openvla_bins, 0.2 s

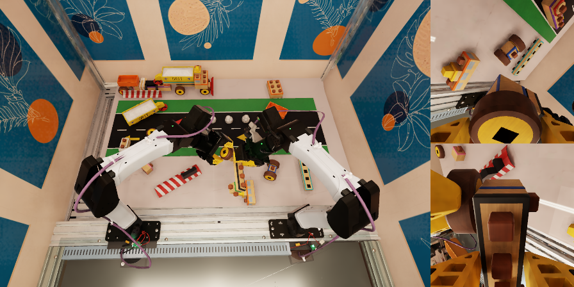R 86 61 830, -68 43 60, 73 32 60, 31. L 34 31 847, 72 33 61, 56 -80 -23, 51. Camera 943, 0 -50 -87

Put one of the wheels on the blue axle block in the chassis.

128 128 128 128 129 128 0 128 128 128 128 128 128 29
